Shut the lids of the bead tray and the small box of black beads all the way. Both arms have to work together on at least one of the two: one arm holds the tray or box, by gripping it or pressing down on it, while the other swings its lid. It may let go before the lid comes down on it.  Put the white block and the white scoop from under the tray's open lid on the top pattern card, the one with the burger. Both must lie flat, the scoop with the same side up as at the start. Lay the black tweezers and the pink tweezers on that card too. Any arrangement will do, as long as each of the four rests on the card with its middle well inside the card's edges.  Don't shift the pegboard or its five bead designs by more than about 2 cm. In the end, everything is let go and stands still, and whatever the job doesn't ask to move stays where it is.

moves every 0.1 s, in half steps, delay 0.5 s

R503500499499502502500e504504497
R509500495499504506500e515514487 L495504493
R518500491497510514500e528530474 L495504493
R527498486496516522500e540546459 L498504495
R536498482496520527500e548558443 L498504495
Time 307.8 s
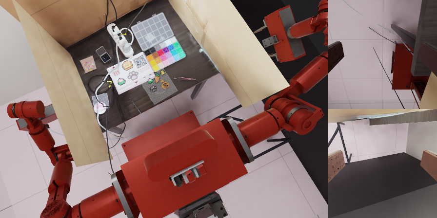C581 R594707344487596526460471587094e657672328 L378765275501600500590499544094e394739235

R542500478496524531500e549568426 L498504495
R546500474497526534500e547576414 L497502496
R551498469498530537500e538582403
R555500465499532538500e532582389
R556502458500534536500e520580381
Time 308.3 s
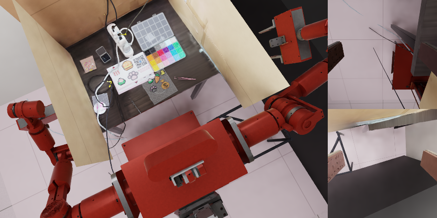C581 R598706342477594526473469591094e664680320 L378765275501600500590499544094e394739235

R553500455501536534500e506574383
R552502452503536530500e495568382
R548502452505534527500e485560390
R541502453505530522500e478550400
R534502457503526517500e474538412
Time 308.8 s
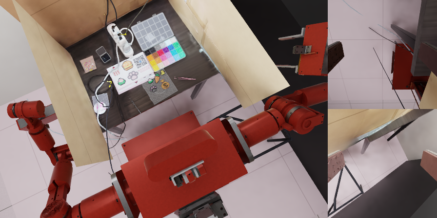C581 R612706334454582534511467594094e674701294 L378765275501600500590499544094e394739235

R526502464502522514500e476528430
R519502471502518510500e478522449
R509500482502510505500e487512471
R504500493e495504491
hold
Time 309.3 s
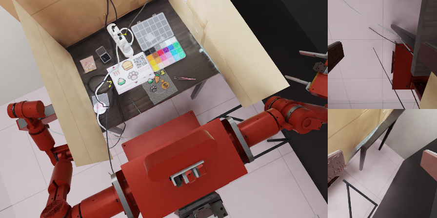C581 R624706322448567553547471583094e671717266 L378765275501600500590499544094e394739235

hold
hold
hold
R504502497500502500500e497502496
R519504494503512499500e489512481
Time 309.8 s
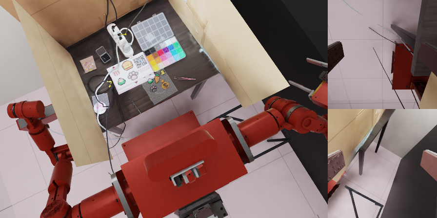C581 R628706317450563559558474577094e667722254 L378765275501600500590499544094e394739235

R540510486506526501500e474524463
R558516477508540502500e457536446
R572522462508550502500e443542434
R581528444506558501500e426544428
R582534424505566503500e410546425
R580544401502572505500e392546425
R568550380497576505500e381540433
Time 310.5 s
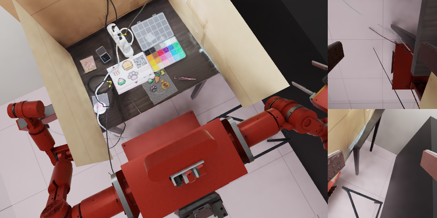C581 R634708315458561568568472567094e662726249 L378765275501600500590499544094e394739235

R549556359494578508500e372534439
R527556349491578509500e364526449
R502554345488574512500e365516461
R481550348487568514500e373508473
R464542360486562511500e384502483
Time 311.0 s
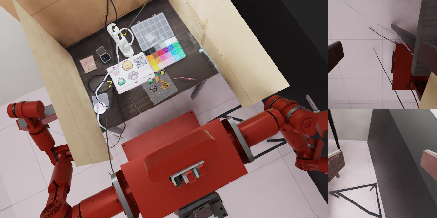C581 R655717294504557582595472515094e639737230 L378765275501600500590499544094e394739235

R453532377486554511500e397496492
R451524400488544510500e416492495
R455516427491532509500e436494500
R473508460496518505500e464494500
R491502487497506501500e488498501
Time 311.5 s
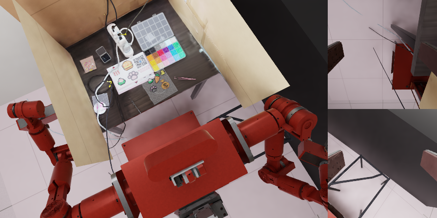C581 R658731254548567556585478453094e606742219 L378765275501600500590499544094e394739235

R499500497
hold
hold
hold
R501502503e499502502
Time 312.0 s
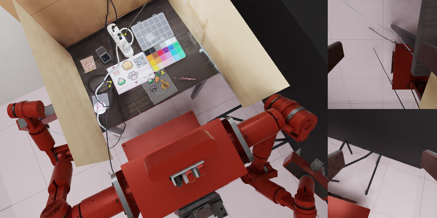C581 R648736234557574534569479431094e588741218 L378765275501600500590499544094e394739235

R500502509505500498500e496506507
R503502517510500498500e492512516
R506504525512500497500e489516522
R506504534518502495500e484522532
R505502540523502494500e478526540
R507500546526502493500e475528546
R506498552529504490500e473530556
R507494554534506490500e468530565
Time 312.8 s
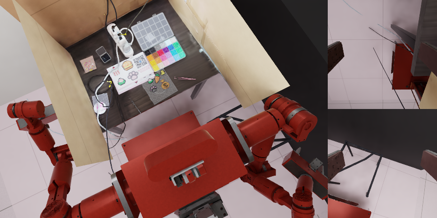C581 R648736236558572537568480430094e586743221 L378765275501600500590499544094e394739235

R507488554537506492500e465526567
R505484554540508491500e460522574
R506478552545512491500e457518584
R506470547548514492500e454512589
R504466542550518493500e452506594
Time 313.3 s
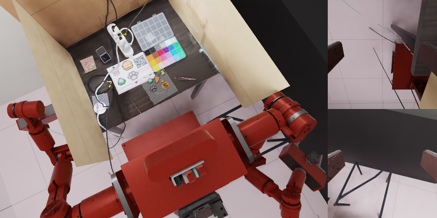C581 R650736248564557551566493425094e580750233 L378765275501600500590499544094e394739235

R502466532550520493500e448498602
R501464521554522495500e445486604
R499464506557526497500e445476604
R495470496559528498500e445464609
R494474484557530501500e446454605
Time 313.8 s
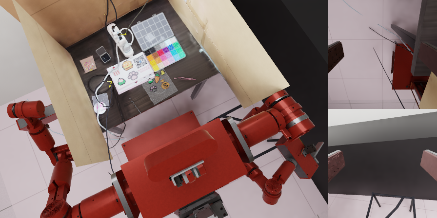C581 R652730261574528561558519421094e569754254 L378765275501600500590499544094e394739235

R491482473560534505500e447442603
R484494461561536507500e448428602
R478510454562538510500e450416593
R471524450561538512500e455406587
R462540450561538516500e460396578
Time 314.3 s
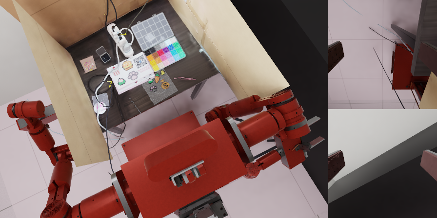C581 R652721263588495547541557429094e555748282 L378765275501600500590499544094e394739235

R451554449559540520500e464388569
R440570455559542524500e468378560
R430580466558542526500e475374548
R417588478557540530500e481372535
R405596489558538533500e486372524
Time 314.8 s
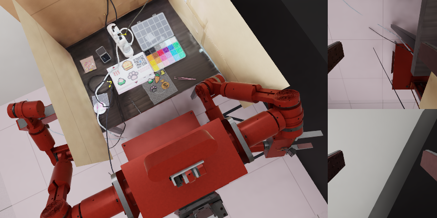C581 R646723252599487507514592463094e542727306 L378765275501600500590499544094e394739235

R396598507555538533500e490372511
R387594521551536536500e497372501
R378588536552534539500e503376490
R371580550550532540500e507380481
R369568563546530538500e511388472
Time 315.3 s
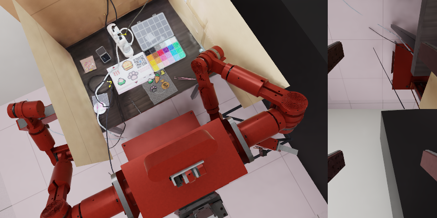C581 R627743242593519469486598516094e535695319 L378765275501600500590499544094e394739235

R366556575545528540500e515392465
R367540582542526541500e518400460
R370526583539524539500e519410456
R376512586538520536500e521420452
R380498586536518535500e522428451
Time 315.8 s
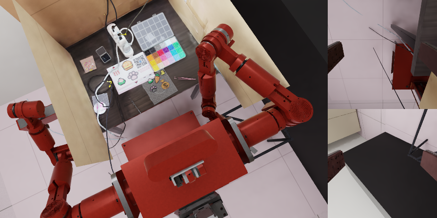C581 R594767251566565462469569565094e535662318 L378765275501600500590499544094e394739235

R389488582532516535500e524436451
R401480576529514532500e523444453
R412474571526512528500e520454454
R421470562523510527500e520460459
R433470554520508523500e518468464
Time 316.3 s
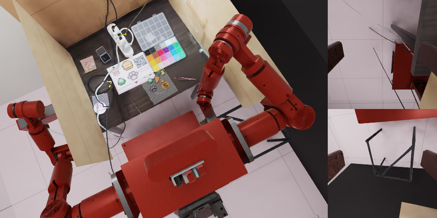C581 R560774272529594481469528591094e539638307 L378765275501600500590499544094e394739235

R444470546517506520500e515474469
R458474535513504515500e512480475
R471482524508504511500e509488482
R484490514505502504500e503494490
R495496506e502498496
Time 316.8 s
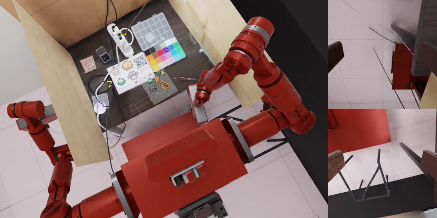C581 R534768291501600504478496597094e545625295 L378765275501600500590499544094e394739235

hold
hold
hold
hold
R500500500502500501495 L502500501500500500460
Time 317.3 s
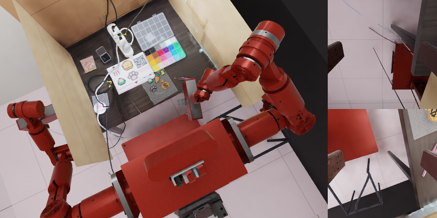C581 R526763298491599512481486597094e547621290 L378765275501600500590499544094e394739235

R500500500500500500495 L502500501500500500460
L500500500500500500460
L500500500500500500479
L500500500500500500491
hold
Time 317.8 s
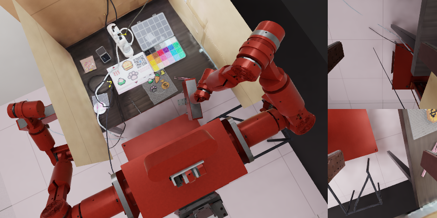C581 R526763298491599513481486597093e547621290 L378765275501600500590499544086e394739235

hold
hold
hold
hold
hold
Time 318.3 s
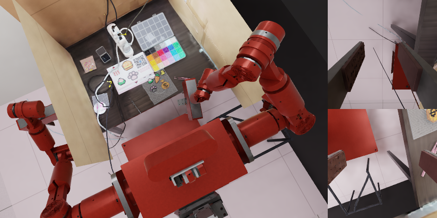C581 R526763298491599513481486597090e547621290 L378765275501600500590499544040e394739235

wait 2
R496502500501504503500e499502502
R482504500498516508500e496506507
R468508502497530514500e493510514
R458512508497544521500e489518522
R454514522498556523500e487522527
R459516538499566524500e485528531
R470516552502572523500e483532534
R485516566505574522500e484534532
R506518579508576520500e484536532
